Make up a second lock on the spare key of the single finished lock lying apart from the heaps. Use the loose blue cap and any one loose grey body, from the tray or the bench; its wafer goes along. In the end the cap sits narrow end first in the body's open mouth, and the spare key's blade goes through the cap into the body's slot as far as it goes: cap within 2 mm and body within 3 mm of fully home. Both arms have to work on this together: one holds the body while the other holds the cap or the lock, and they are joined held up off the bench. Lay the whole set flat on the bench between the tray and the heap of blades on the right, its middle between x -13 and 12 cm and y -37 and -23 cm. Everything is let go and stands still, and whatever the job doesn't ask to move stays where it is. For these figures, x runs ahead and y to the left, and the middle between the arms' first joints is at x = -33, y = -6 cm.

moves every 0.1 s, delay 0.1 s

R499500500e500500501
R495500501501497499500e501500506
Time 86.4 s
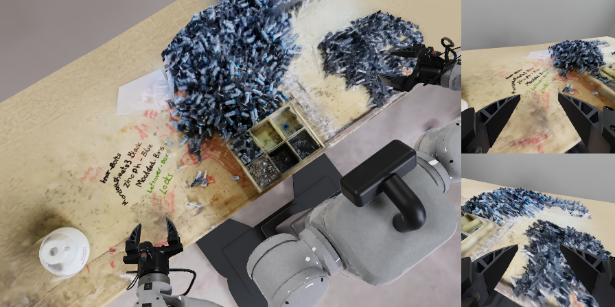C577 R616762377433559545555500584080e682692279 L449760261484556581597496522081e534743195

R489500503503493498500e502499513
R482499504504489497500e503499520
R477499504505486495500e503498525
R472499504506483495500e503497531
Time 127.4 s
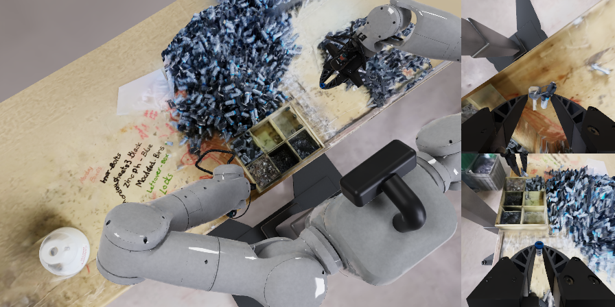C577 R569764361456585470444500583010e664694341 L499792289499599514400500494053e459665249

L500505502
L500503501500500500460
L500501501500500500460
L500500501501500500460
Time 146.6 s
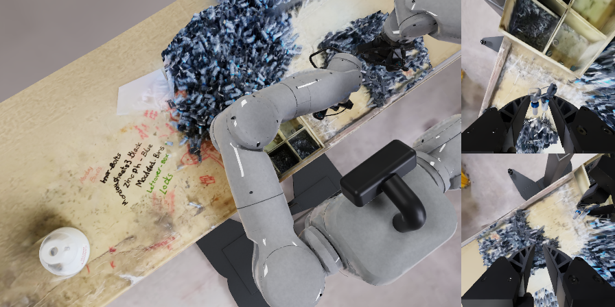C577 R601752374500600500400500492016e664658334 L570777352506599513410500543039e507677303

L498510496
L499511498
L500512499
L500508499
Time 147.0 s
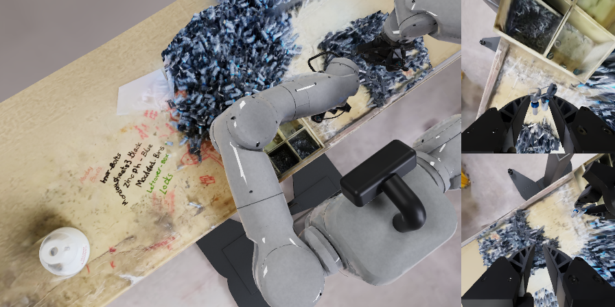C577 R601752374500600500400500492016e664658334 L569781351506599513410500543039e507679303

L500508500
L500509501
L500509500e500512500
L501508500e499512500
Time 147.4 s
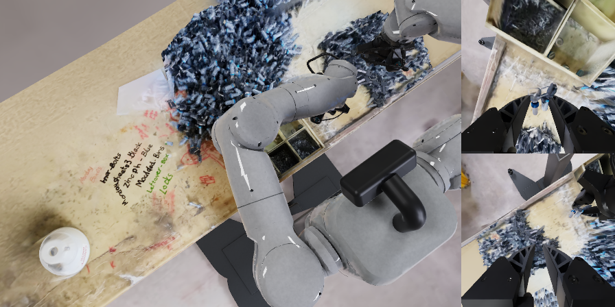C577 R601752374500600500400500492016e664658334 L569784352506599513410500543039e507682303

L502507500
L501507500
L501505499
L500505499
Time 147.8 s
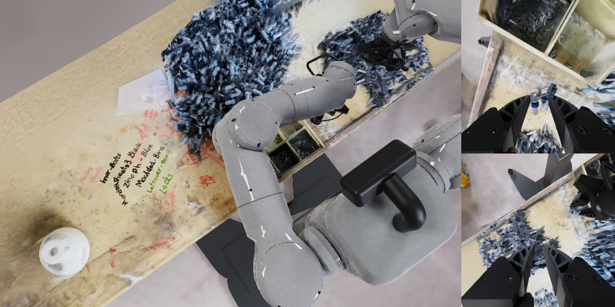C577 R601752374500600500400500492016e664658334 L570787352506599513410500543039e508685303

L500505500
L500506500
L500506500
L500505500
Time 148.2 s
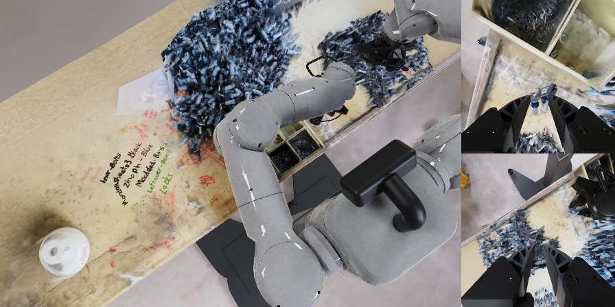C577 R601752374500600500400500492016e664658334 L570789352506599513410500543039e508686303

L500503500
L500503500e499508499
L500504500e499509499
L501504499
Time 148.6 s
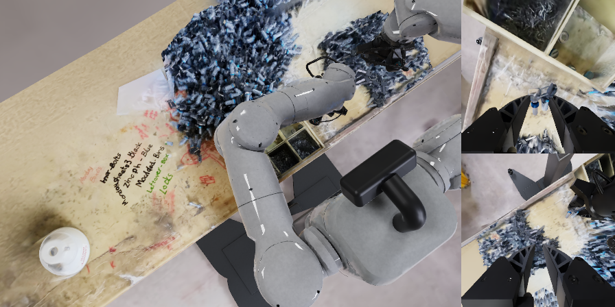C577 R601752374500600500400500492016e664658334 L570790352506599513410500543039e508688303

L501504500
L500504500
L500504500
L500503500
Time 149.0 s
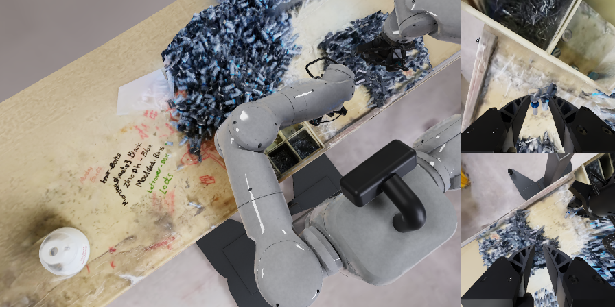C577 R601752374500600500400500492016e664658334 L570792353506599513410500543039e508689303

L500503500
L500504499
L500504499
L500503499
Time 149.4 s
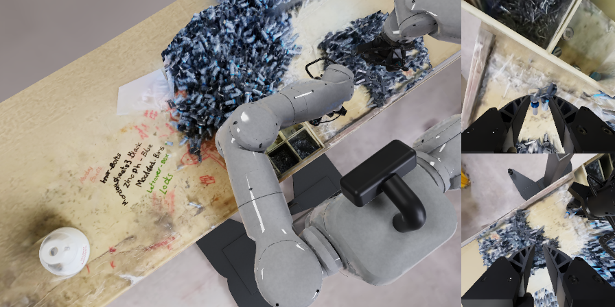C577 R601752374500600500400500492016e664658334 L570793353506599513410500543039e509690303

hold
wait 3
L500501500500500500514
L500500500500500500514
L500500500500500500512
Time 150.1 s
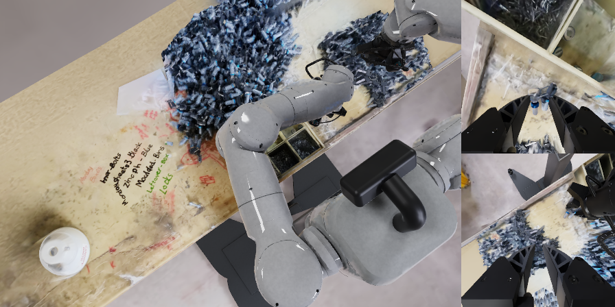C577 R601752374500600500400500492016e664658334 L570793353506599513410500543044e509691303

hold
hold
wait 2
L500494500
L500488500
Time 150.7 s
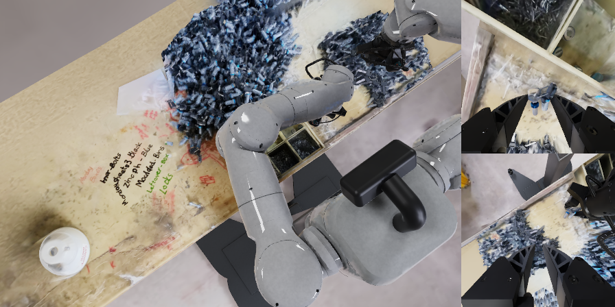C577 R601752374500600500400500492016e664658334 L570793352506599513410500543051e509690303

L500484501
L499483501
L499488501
L500488501
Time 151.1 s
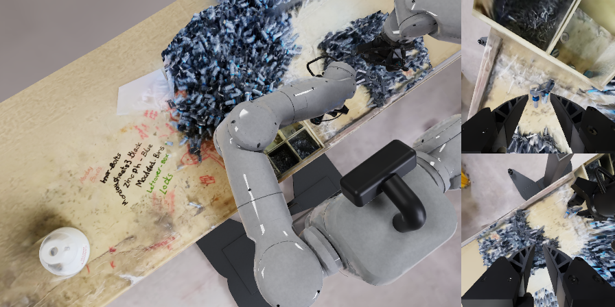C577 R601752374500600500400500492016e664658334 L570788352506599513410500543051e508687303

L500486500
L500483501
L499483501
L500488501
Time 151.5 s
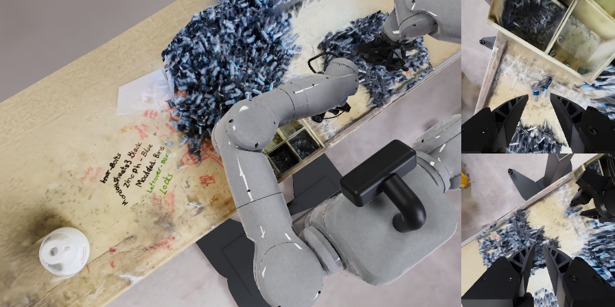C577 R601752374500600500400500492016e664658334 L570783352506599513410500543051e507684303

L500495501
hold
hold
hold
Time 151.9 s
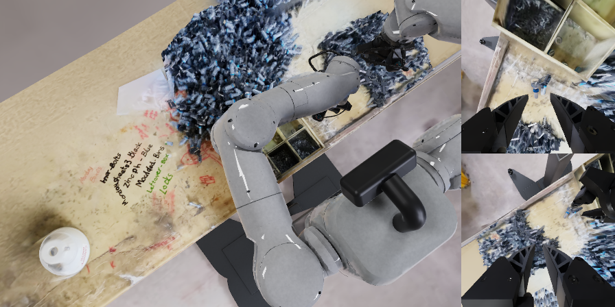C577 R601752374500600500400500492016e664658334 L570781353506599513410500543051e506683303

hold
hold
hold
hold
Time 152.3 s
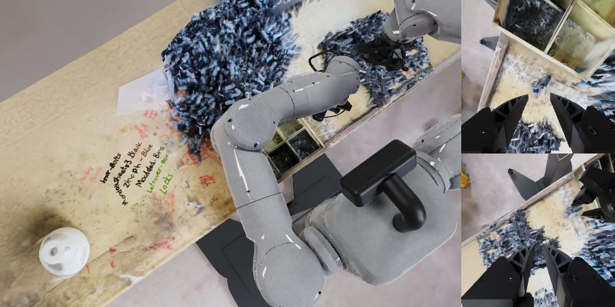C577 R601752374500600500400500492016e664658334 L570781352506599513410500543051e506683303

hold
hold
hold
hold
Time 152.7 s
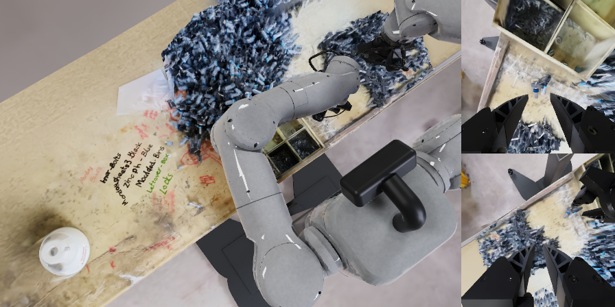C577 R601752374500600500400500492016e664658334 L570781352506599513410500543051e506683303

hold
hold
hold
hold
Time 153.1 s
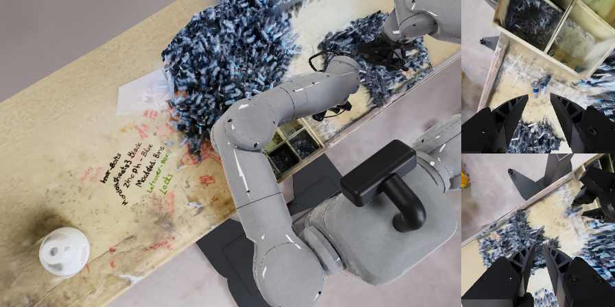C577 R601752374500600500400500492016e664658334 L570781353506599513410500543051e506683303

done
